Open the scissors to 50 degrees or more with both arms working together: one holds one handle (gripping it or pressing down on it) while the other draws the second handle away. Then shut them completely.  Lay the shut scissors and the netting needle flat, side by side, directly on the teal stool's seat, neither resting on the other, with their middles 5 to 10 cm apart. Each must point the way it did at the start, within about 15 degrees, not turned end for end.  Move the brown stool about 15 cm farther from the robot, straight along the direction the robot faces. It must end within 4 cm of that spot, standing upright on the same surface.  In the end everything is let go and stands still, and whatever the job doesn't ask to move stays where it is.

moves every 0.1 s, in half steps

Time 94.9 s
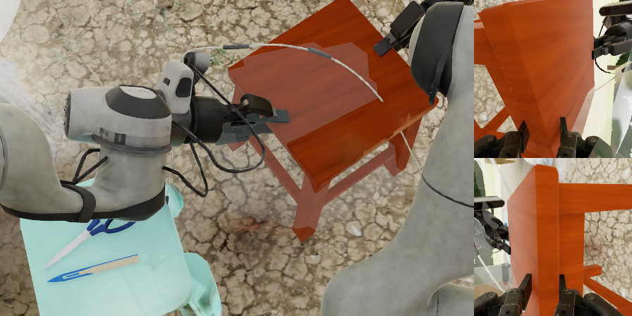C568 R564772409426547451538588528035e578679352 L521774378589542517542409507037e415667294

R496476494492498503490 L502492501
R496478494492498503490 L500492500
R494478493492498503490 L500494500
R494478493492498503490 L500494500
R494480493492498503490 L500494500
R494480493492498503490 L500494500
R496490494492498503490 L500502500
R495500496492498503490 L499510502
R495508496492498503490 L501518503
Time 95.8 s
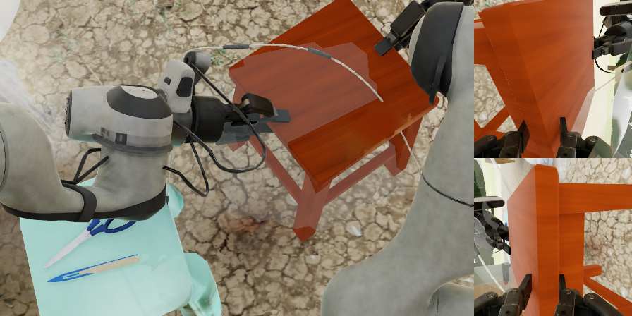C568 R564773409426546450537589527035e578680352 L521774378589543517542410508037e415667294

R496516499493498502490 L500524504
R496516499495498502490 L502526505
R497514501 L502524507
R497510503 L503522510
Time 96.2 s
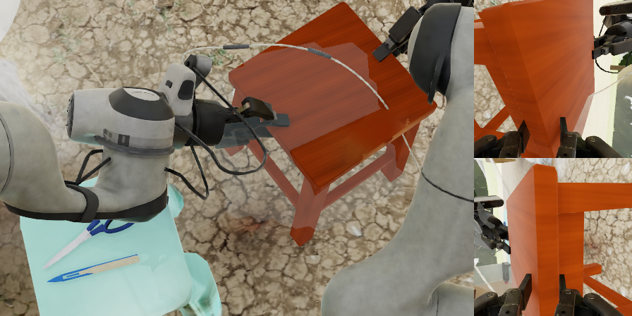C568 R564777408426545449537589525035e579682353 L521777377588544516543410509037e416668295

R497508503 L502520511
R498508506 L504520512
R496510505 L502520511
R496512505 L502520511
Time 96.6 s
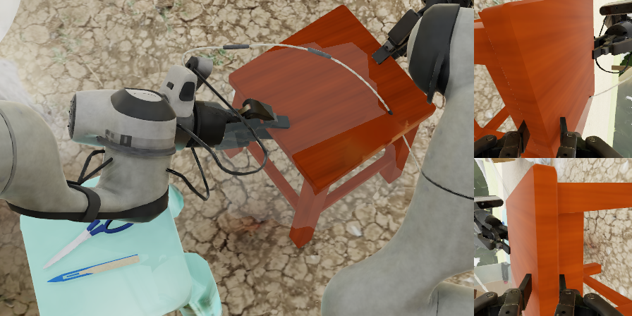C568 R564779408426544449537590525035e579684354 L521779377588545516544411509037e416668296

R496512505 L502518511
R496508505 L501514513
R496506505 L502512511
R496506505 L502512511
R496506505 L502512511
R496506505 L502512511
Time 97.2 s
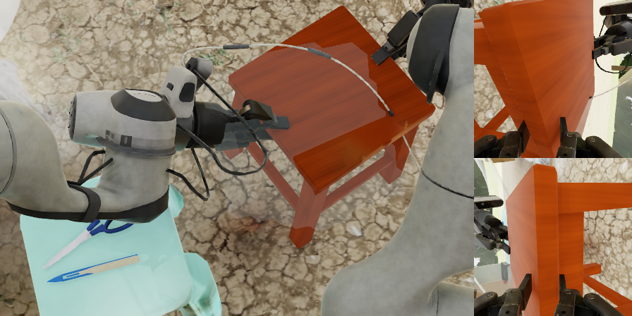C568 R564779408426544449537590525035e579684355 L521779377588545516544411510037e416669297

R497506503 L502512511
R499506504 L502512511
R499504502 L505512510505502498490
R500504500 L505512508505502498490
